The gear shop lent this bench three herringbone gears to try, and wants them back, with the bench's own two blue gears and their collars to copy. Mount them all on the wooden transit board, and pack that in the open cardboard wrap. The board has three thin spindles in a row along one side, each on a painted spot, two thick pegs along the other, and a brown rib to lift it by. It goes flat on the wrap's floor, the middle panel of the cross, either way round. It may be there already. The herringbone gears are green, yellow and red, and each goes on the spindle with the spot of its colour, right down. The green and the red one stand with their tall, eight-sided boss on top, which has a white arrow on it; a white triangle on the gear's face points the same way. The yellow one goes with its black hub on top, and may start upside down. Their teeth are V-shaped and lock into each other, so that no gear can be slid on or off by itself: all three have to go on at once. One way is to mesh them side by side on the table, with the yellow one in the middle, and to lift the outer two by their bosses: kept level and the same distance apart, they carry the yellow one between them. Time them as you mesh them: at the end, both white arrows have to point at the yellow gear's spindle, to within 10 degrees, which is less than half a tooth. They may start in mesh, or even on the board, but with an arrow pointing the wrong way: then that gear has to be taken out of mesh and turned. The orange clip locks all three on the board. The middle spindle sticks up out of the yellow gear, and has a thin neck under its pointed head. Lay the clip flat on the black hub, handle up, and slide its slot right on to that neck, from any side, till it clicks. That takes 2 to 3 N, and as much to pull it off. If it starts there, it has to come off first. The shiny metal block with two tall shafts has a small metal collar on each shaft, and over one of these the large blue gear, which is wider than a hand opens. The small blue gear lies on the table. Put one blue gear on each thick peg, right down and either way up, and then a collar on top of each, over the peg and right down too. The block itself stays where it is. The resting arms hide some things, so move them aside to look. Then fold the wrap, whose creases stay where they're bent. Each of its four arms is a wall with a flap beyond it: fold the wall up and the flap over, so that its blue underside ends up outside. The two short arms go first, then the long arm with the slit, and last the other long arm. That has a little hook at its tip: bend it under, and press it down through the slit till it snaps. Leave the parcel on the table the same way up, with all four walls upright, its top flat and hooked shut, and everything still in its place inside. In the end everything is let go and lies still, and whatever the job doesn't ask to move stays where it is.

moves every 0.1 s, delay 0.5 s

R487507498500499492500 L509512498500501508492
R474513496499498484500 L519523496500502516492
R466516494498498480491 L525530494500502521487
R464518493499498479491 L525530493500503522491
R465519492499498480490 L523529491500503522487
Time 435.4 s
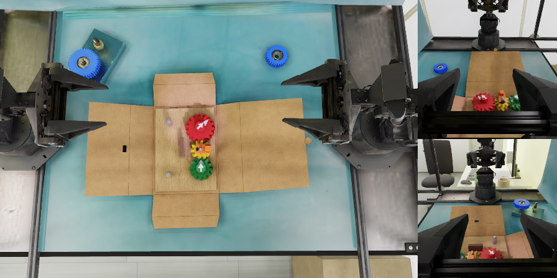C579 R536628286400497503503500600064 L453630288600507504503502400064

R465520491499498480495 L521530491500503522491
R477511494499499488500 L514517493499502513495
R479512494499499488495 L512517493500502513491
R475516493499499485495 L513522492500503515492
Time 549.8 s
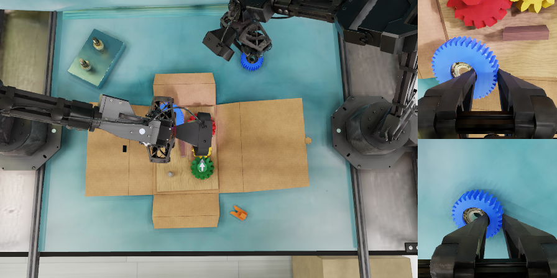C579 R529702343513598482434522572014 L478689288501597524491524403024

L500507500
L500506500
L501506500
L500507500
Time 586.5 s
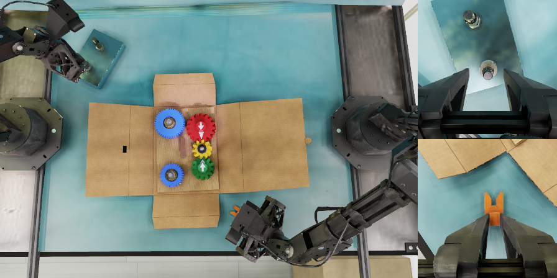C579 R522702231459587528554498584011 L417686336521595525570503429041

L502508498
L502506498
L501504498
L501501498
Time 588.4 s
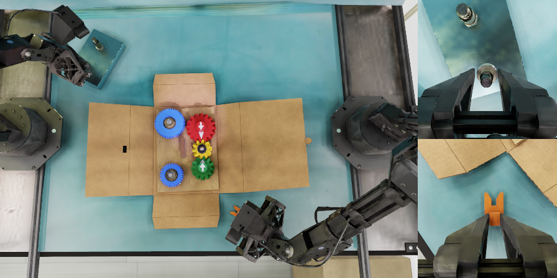C579 R522702231459587528554498584011 L418692336521595525570503429025

hold
hold
hold
L500495500
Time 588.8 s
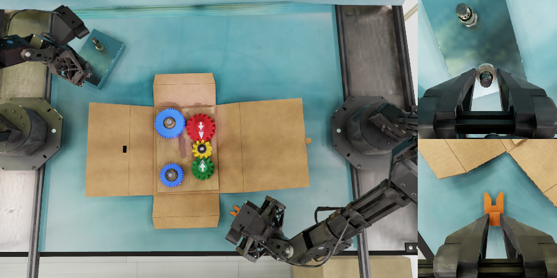C579 R522702231459587528554498584011 L418692336521594525570503429024

L500489500
L501485501
L500483501
L500483501
L501482501
L501483501
L502482503
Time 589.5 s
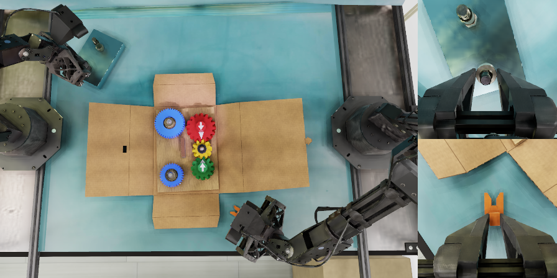C579 R522702231459587528554498584011 L418690335522594525570503428024

L504476500
L505470498501501500490
L515478487501506500490
L524488478500510500490
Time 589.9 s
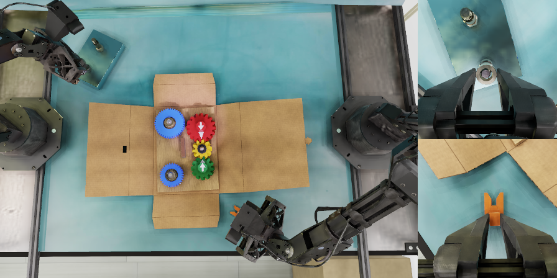C579 R522702231459587528554498584011 L417685335521595524570503428024

L529496472500513501490
L521497482501509501490
L521498481500509501490
L524498479500510500490
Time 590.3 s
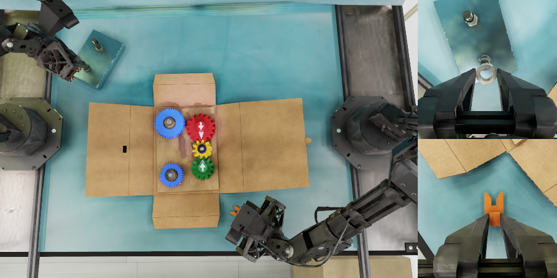C579 R522702231459587528554498584011 L418678333521595524569503428024

L529498471500513500490
L523497480501509500490
L523498480501509500490
L526497477500510499490
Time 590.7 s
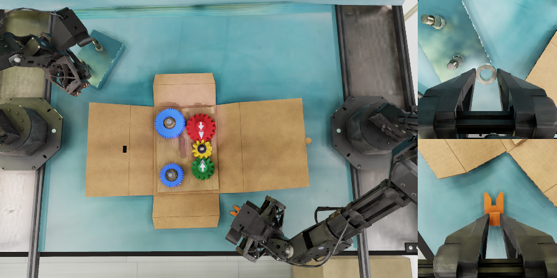C579 R522702231459587528554498584011 L425677324522595521560503420024

L531498470500513499490
L524497479500509499490
L524497479500509499490
L527497476500510499490
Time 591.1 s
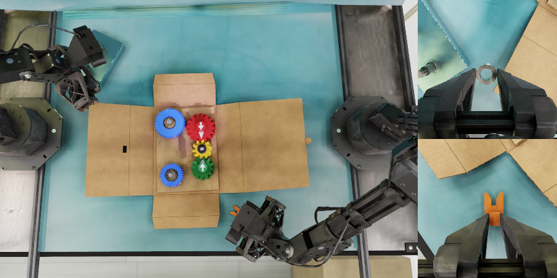C579 R522702231459587528554498584011 L433678315523596517549504413024

L531498469500513498490
L524498477501510498490
L525497478500509498490
L528497475500510498490
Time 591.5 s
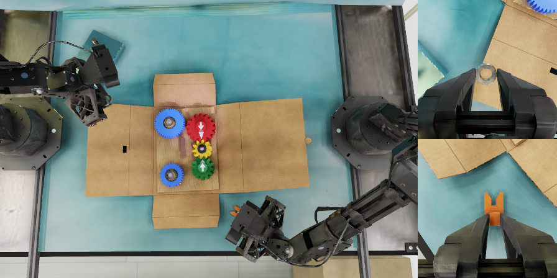C579 R522702231459587528554498584011 L440679306524596513537503407024

L531498468500512498490
L524497476500509498490
L524497476500509498490
L528497474500510497490
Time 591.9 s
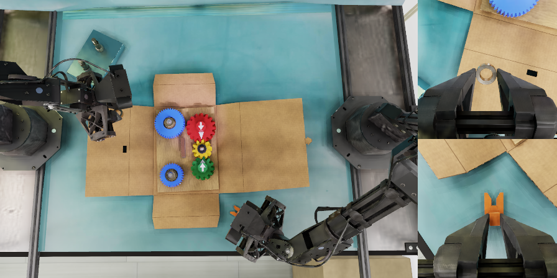C579 R522702231459587528554498584011 L448680296525596510525503403024

L532497467499513497490
L524497475500510497490
L524497476500509497490
L527497472500511497490
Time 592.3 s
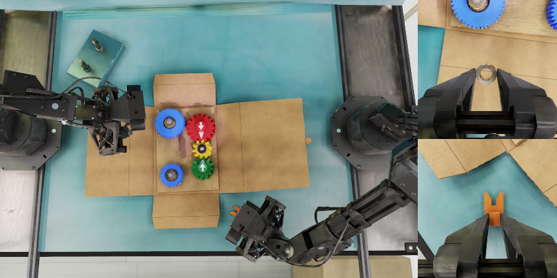C579 R522702231459587528554498584011 L456680287526596506513503401024

L531497466500513496490
L524496474499509496490
L523496475499509496490
L525496475499509496490
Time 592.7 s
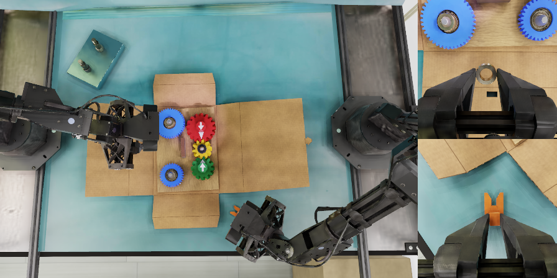C579 R522702231459587528554498584011 L464681278527596503500503400024

L524497475500509496490
L521496477499508496490
L518495482499507497490
L514499488499504497490
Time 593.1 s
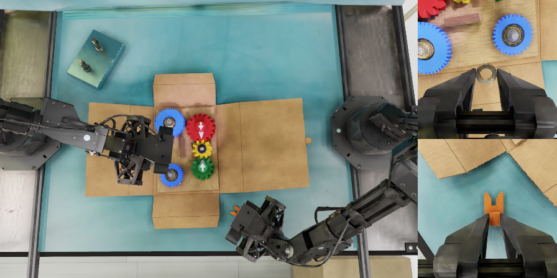C579 R522702231459587528554498584011 L471682269529596499487503401024

L509502491499502497490
L508502494499501497490
L507502494
L505503495
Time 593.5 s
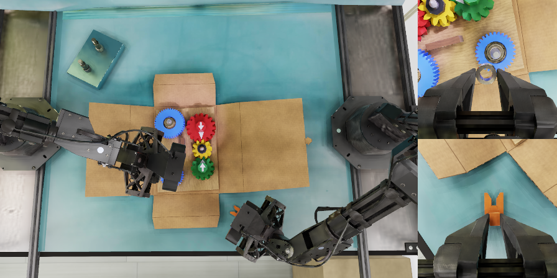C579 R522702231459587528554498584011 L477684261530595496478503403024

L505503495500502498490
L505503495
L504500497
L503498497
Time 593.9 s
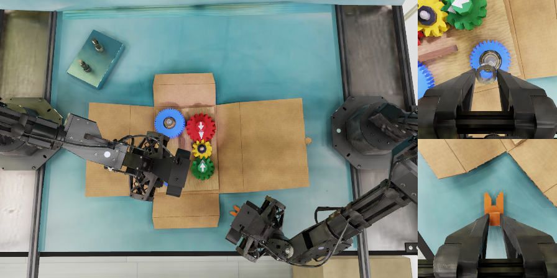C579 R522702231459587528554498584011 L479686259531595495475503403024

L503497497
L503496497
L503495497
L502495497
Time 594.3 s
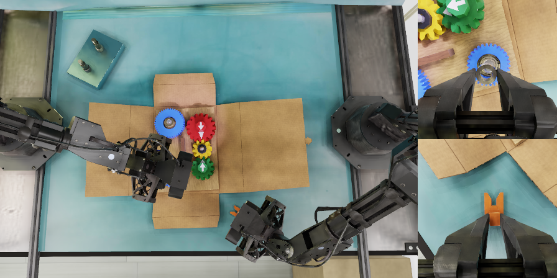C579 R522702231459587528554498584011 L480688258531595495475503403024

L502496498
L503495499
L502496500
L502497500
L502497499
L502497499
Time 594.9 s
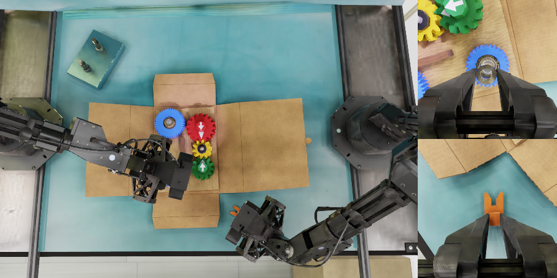C579 R522702231459587528554498584011 L480689258531595494474503403024

L502497499
L501497500
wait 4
L500503500
L499506500
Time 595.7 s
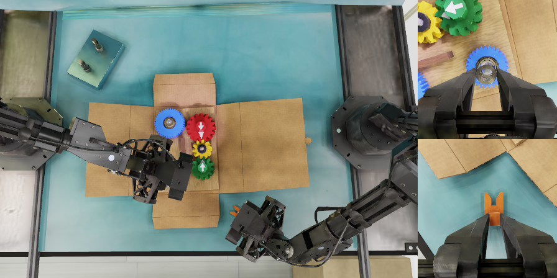C579 R522702231459587528554498584011 L481688258532595494474503404024

L499509499
L497510500
L496509500
L495510501
L495510501
L495510501501499503490
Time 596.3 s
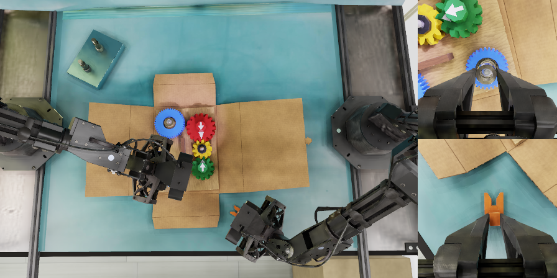C579 R522702231459587528554498584011 L481687258534594494474503404024

L494510501501499503490
L495508501
L497505501
L498503501
hold
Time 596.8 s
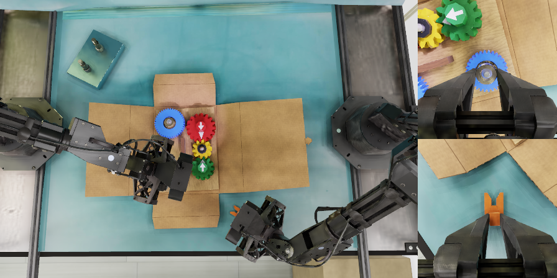C579 R522702231459587528554498584011 L482687257535594493474503404024

hold
hold
L500502500
L500504500
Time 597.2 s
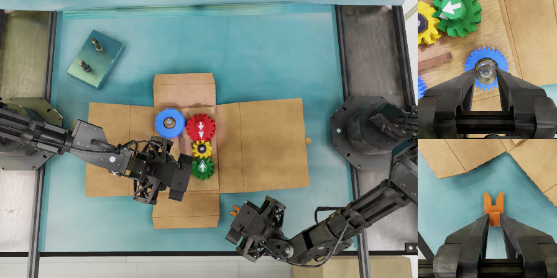C579 R522702231459587528554498584011 L481689257533594494474503404024

L500505500
L501505500
L501505500
L500505500
L500507500
L501507500
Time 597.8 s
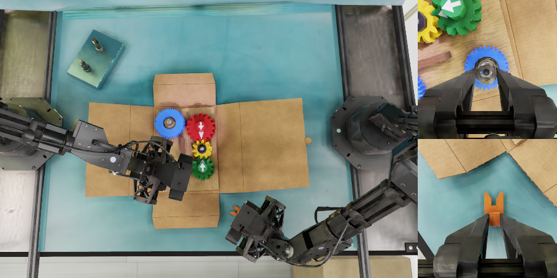C579 R522702231459587528554498584011 L480690258532595495474503403024

L501505499
L501505500
L501506500
L501506500
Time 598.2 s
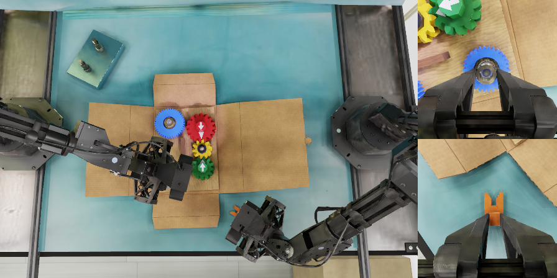C579 R522702231459587528554498584011 L480692258532595495474503403024

L501502500
hold
hold
hold
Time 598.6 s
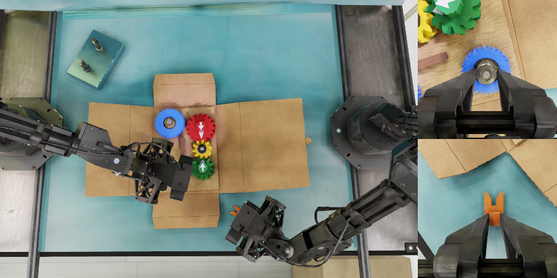C579 R522702231459587528554498584011 L480695258532595495474503403024

hold
R500489500 L501500500499500500514
R500478501 L501500500500500500514
R498464503499499501490 L501499500500500499511
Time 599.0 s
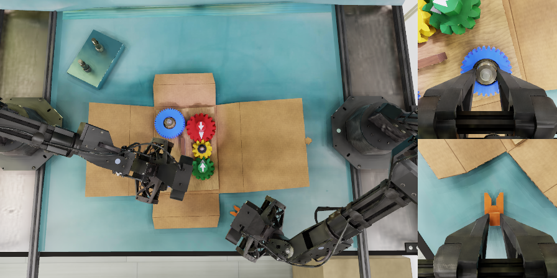C579 R522702231459587528554498584011 L480696258532595495474503403024

R494457506498498501490
R493458508498498501490
R489465518498496501490 L499495497
R486471526498493501490 L500490498
R485476531498492501490 L499487498
R485485536498491500490 L501484498
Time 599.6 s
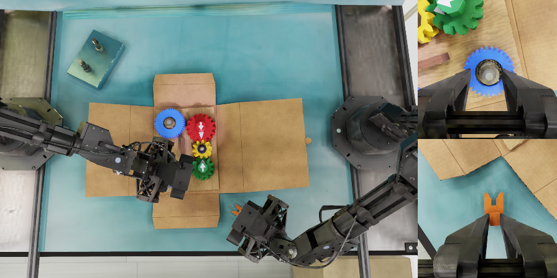C579 R523698232460587529552496585011 L481696258532594495474504403036

R485492538499489500490 L503481498
R484496538499489500490 L505480498
R485497539499490501490 L505477499
R485498538498489501490 L504476500
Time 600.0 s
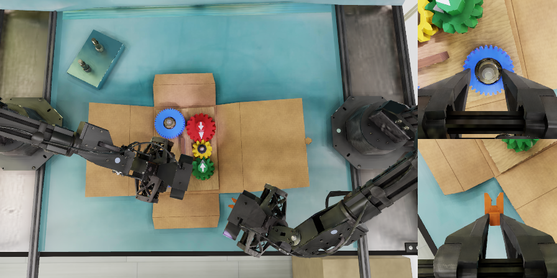C579 R519685238458587525545497589011 L480695258532595495474504403036

R485498538498489501490 L504476501
R485498538498490501490 L501484512499497498482
R485498538498490502490 L498494523499494498482
R485498535498491502490 L495500530500493499490
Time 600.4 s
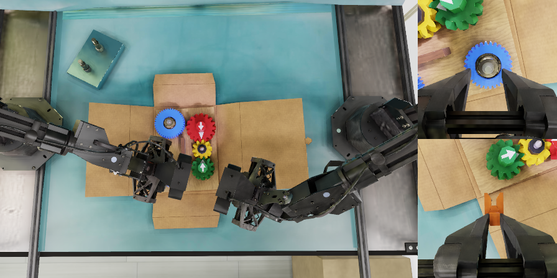C579 R514682251456588518531496595011 L479692258531595495475503403036

R489502524498495502490 L494503530500493499486
R493506514498498502490 L494504527500494499487
R496508506 L495503523500495499495
R497509504499498501490 L496502519500496499500
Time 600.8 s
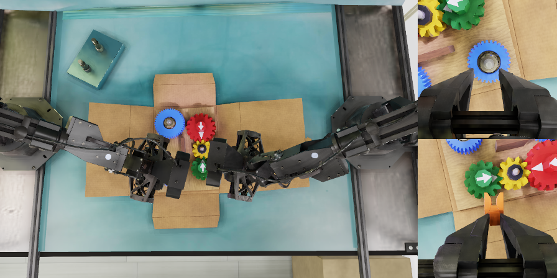C579 R509682264454588510515497599011 L479688260531595495476503403024

R497509505 L497501516500497499500
R498506504 L498502511500498499496
R499504502 L499504508
R499503501 L499505506
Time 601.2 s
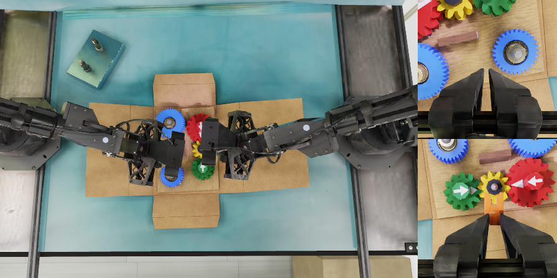C579 R506683272452588506508498600011 L476690269532595498484503401004

R499503501 L499506505
R499503501 L499508505
R500503501 L500508505
L499506504
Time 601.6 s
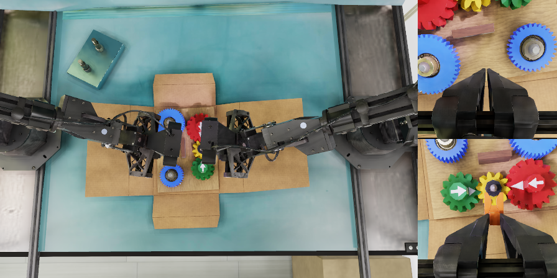C579 R505684273452587505506498600011 L475691274532595499487503401000

L499504504
L500502503
L499502503
L499502503
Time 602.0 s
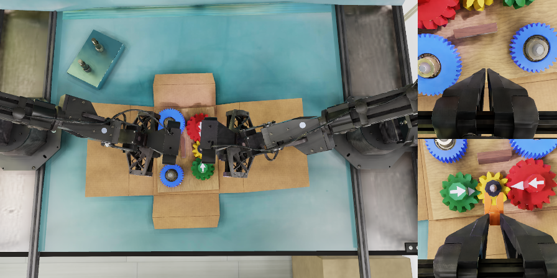C579 R505685273452587505506498600011 L475693275533594499488503401000

L499502503
L500502503
L500502502
hold
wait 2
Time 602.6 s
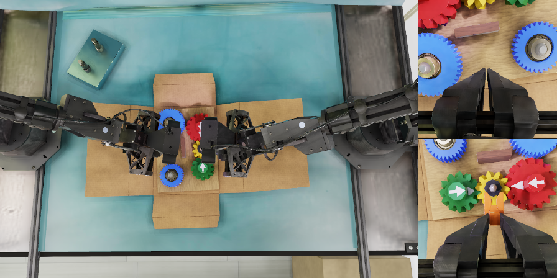C579 R505685273452588505507498600011 L475694275533594499488503401000

R499503500 L500506500
R499506500 L500513500
R500509500 L500515500500499499500
R500509500 L499516500
